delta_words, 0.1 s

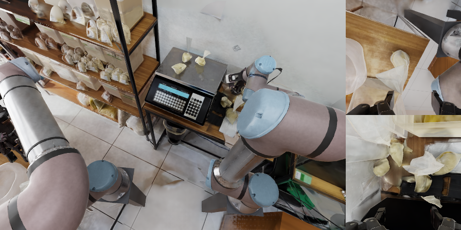R 361 836 647, -6 92 38, -43 32 -85, 73. L -534 685 187, 17 84 -52, 97 -22 -4, 60. Camera 1058, 2 88 48, 100 -2 0

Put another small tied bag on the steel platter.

R left 3 down 92 near 8 tipaway 0 open 1 L right 0 open 1
